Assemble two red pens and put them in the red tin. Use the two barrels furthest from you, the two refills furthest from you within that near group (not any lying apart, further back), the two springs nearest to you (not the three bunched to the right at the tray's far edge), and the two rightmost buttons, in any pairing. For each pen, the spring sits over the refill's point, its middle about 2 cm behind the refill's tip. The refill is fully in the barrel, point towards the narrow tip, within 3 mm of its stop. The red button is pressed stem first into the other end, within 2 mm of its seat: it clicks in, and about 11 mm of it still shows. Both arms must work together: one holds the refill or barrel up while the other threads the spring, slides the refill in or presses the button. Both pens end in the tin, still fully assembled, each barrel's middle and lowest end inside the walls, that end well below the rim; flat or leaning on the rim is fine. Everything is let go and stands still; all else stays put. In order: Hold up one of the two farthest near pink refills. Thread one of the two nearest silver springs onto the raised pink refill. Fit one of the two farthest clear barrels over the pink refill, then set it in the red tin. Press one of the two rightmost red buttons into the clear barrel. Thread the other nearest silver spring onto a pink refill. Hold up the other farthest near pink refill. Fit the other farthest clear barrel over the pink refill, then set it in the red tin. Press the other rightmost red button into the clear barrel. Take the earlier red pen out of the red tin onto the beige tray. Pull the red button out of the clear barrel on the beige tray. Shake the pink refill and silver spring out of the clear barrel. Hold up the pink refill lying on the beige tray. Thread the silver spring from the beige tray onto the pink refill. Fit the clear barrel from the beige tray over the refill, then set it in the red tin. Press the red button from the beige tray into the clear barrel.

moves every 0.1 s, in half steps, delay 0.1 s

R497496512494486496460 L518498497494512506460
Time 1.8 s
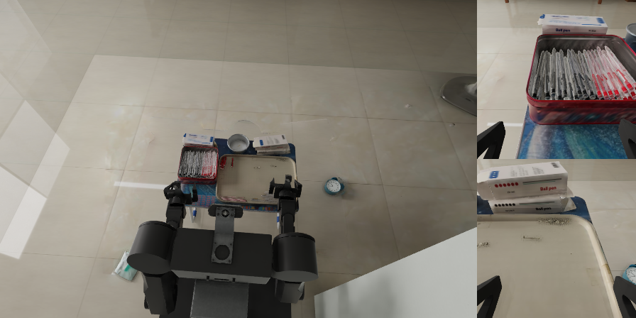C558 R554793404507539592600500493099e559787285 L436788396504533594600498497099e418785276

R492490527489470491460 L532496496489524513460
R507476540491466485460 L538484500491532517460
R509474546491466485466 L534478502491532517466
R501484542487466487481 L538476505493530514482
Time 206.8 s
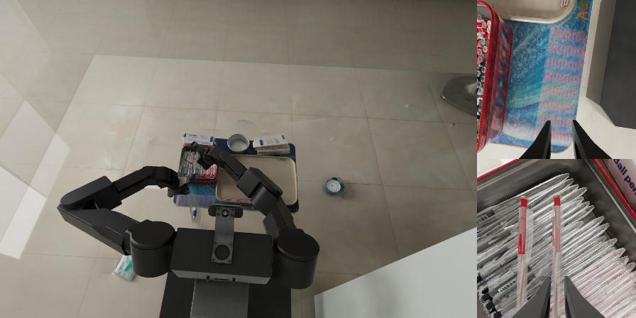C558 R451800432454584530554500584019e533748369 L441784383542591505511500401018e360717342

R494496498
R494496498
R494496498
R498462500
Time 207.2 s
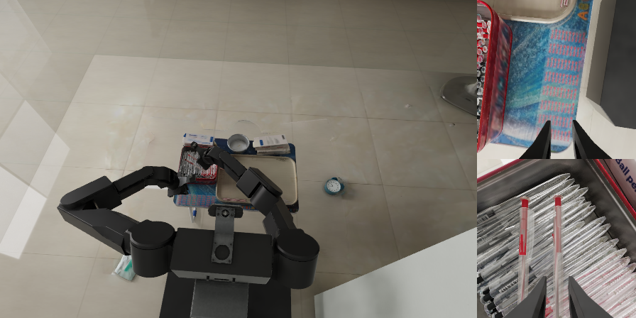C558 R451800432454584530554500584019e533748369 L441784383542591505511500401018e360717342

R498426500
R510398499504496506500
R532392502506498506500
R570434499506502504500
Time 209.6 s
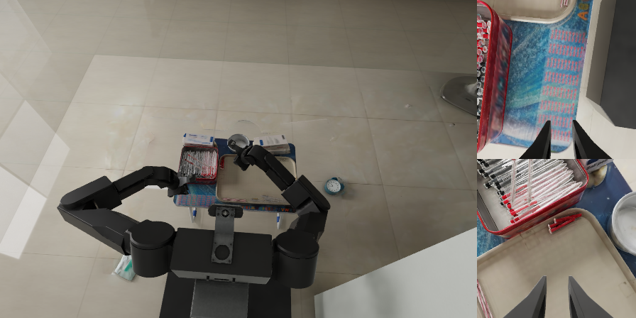C558 R496776419454583531553499585019e579749356 L441784383542591505511500401018e360717342

R527506488e527488490
R523508488e526488492
R522508493
R512502497
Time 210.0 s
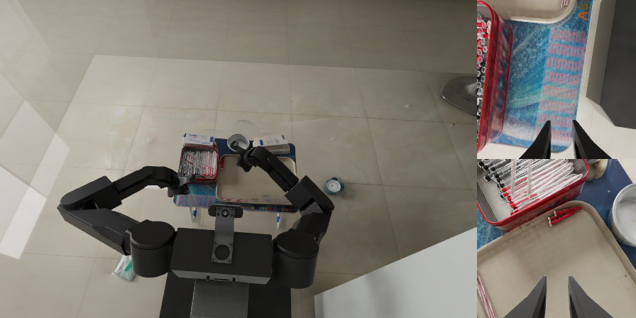C558 R499777417454583530554500584019e582749355 L441784383542591505511500401018e360717342

R508500495
R510500495
R510500495
R510502497
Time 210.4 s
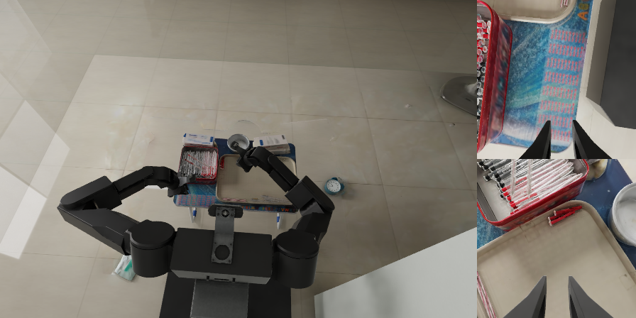C558 R499777417453583530553499585019e582748355 L441784383542591505511500401018e360717342

R506502500
hold
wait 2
R472504504
R443506510
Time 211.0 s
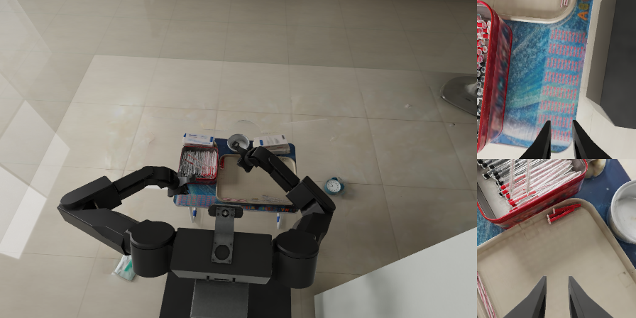C558 R500778417454584530554500584019e581749355 L441784383542591505511500401018e360717342

R419506511
R409502514
R419502519
R425504523502502502500
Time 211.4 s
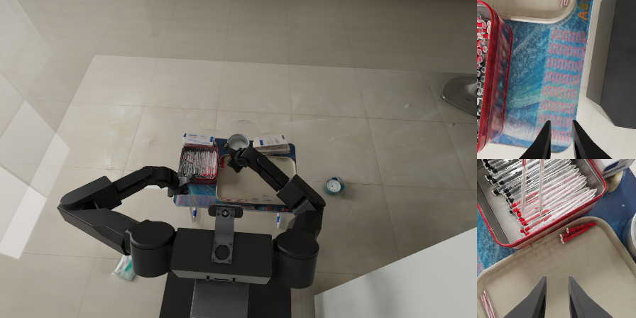C558 R485779418453583530554500584019e571750359 L441784383542591505511500401018e360717342

R421506521
R419506517
R421504519
R419502519
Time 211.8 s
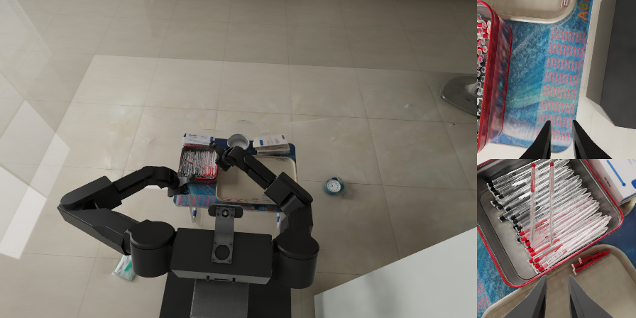C558 R471781420452583530554501584019e560751364 L441784383542591505511500401018e360717342

R421504519502500500500
R423504517
R425512517
R425518521
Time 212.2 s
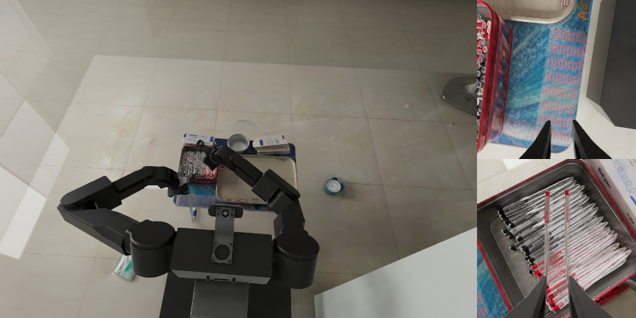C558 R457783423451582531553500585019e547750367 L441784383542591505511500401018e360717342

R431520519500500500500
R451530515
R471536514
R483536513
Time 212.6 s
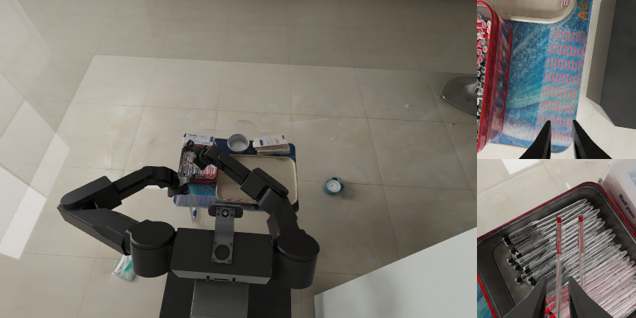C558 R447788425450581531554501584019e538748369 L441784383542591505511500401018e360717342

R484520507
R484516503
R482514503e482486507
R484518503e481486509
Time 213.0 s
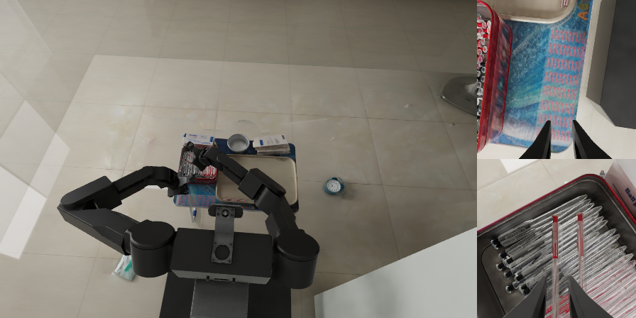C558 R446793426451581531554501584019e535748369 L441784383542591505511500401018e360717342

R486512505
R486506507
R484508503
R484508503
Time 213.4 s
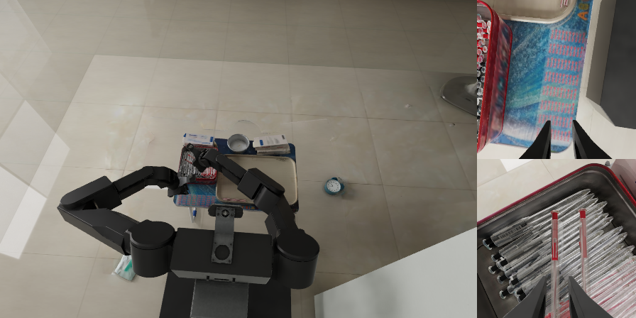C558 R446796427451582531554501584019e534747369 L441784383542591505511500401018e360717342

R484506503
R486502501
R486498501e488486507
R486496501e488488507
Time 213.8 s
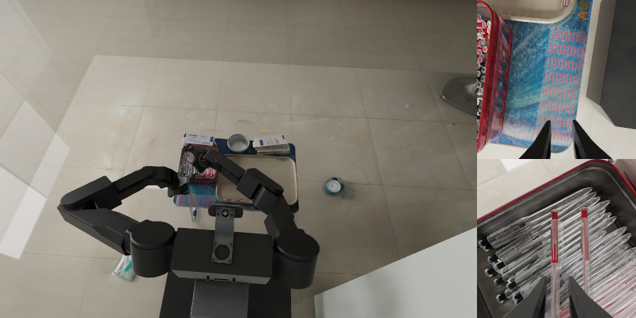C558 R445798427451582530554501584019e533747369 L441784383542591505511500401018e360717342

R490494505
R492492507
R492492505
R490492503
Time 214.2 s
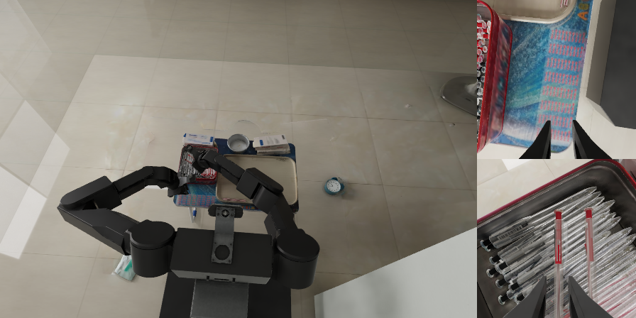C558 R445798427451582530554501584019e533746370 L441784383542591505511500401018e360717342

R492494501
R496498500
R502500502
hold
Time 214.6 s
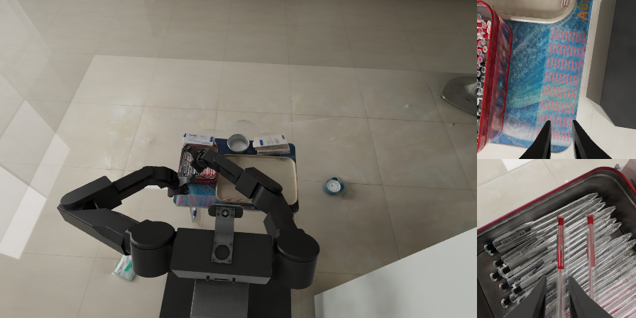C558 R444797427451582530553500585019e532746370 L441784383542591505511500401018e360717342

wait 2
R500506502
R502514502
R502518502
R500518498
R498514496
